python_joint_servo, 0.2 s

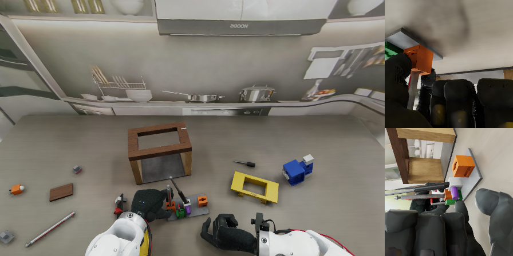R joints -82 -49 42 -81 -149 20 -42, 379 -73 34, 70 28 -65, 6 -94 -33, 20, tips -17 -135 176, -17 -166 176, -15 -132 119, 0 -126 108, 13 -127 98. L joints 105 -91 -82 -96 92 -8 -8, 428 65 34, 16 -71 -68, 97 24 -2, 21, tips -8 139 188, -8 170 181, -9 142 118, 2 139 106, 16 129 87. Camera 96 -6 694, 72 1 -69, 3 -100 1
right.servo_j([-1.426, -0.849, 0.733, -1.411, -2.599, 0.346, -0.740])
right.gripper.move(0.020)
right.move_thumb(-0.017, -0.135, 0.176)
right.move_index(-0.017, -0.166, 0.176)
right.move_middle(-0.015, -0.132, 0.119)
right.move_ring(0.000, -0.126, 0.108)
right.move_little(0.013, -0.127, 0.098)
left.servo_j([1.832, -1.587, -1.434, -1.674, 1.610, -0.135, -0.146])
left.gripper.move(0.021)
left.move_thumb(-0.008, 0.139, 0.188)
left.move_index(-0.008, 0.170, 0.181)
left.move_middle(-0.009, 0.142, 0.118)
left.move_ring(0.002, 0.139, 0.106)
left.move_little(0.016, 0.129, 0.087)

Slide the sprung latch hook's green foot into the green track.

right.gripper.move(0.019)
right.move_thumb(-0.017, -0.134, 0.176)
right.move_index(-0.017, -0.167, 0.176)
left.servo_j([1.885, -1.642, -1.415, -1.699, 1.652, -0.043, -0.131])
left.gripper.move(0.014)
left.move_thumb(-0.008, 0.140, 0.187)
left.move_index(-0.009, 0.170, 0.182)
